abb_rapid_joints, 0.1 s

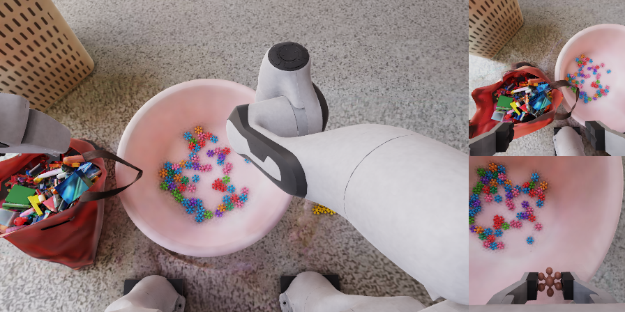R joints 15 2 0 -138 1 140 -13, 474 -106 205, 0 0 -100, 95 -31 0, 24. L joints 7 -39 9 -139 7 101 58, 330 341 442, -1 2 -100, -1 -100 -2, 77. Camera 190 -10 871, 27 -1 -96, -2 -100 0
T_ROB_R: MoveAbsJ [14.5,1.9,-0.2,-138.4,0.7,140.3,-13.0], vmax, fine, tool0;
T_ROB_R: g_MoveTo 24.2;
T_ROB_L: MoveAbsJ [6.6,-39.1,8.6,-139.4,6.7,100.6,58.0], vmax, fine, tool0;
T_ROB_L: g_MoveTo 77.3;

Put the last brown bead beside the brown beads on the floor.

T_ROB_R: MoveAbsJ [13.8,0.3,0.2,-139.6,0.3,139.9,-13.0], vmax, fine, tool0;
T_ROB_R: g_MoveTo 19.6;
T_ROB_L: g_MoveTo 77.4;
